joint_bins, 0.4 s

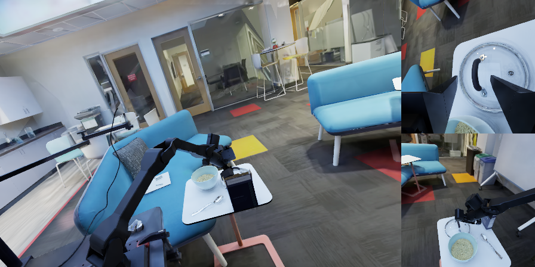R joints 42 157 117 -8 5 58, 496 420 94, 56 38 -74, -15 -83 -53, 51. Camera 256 -441 623, 16 93 -33, 92 -26 -29

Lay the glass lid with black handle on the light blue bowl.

128 147 156 120 128 128 102
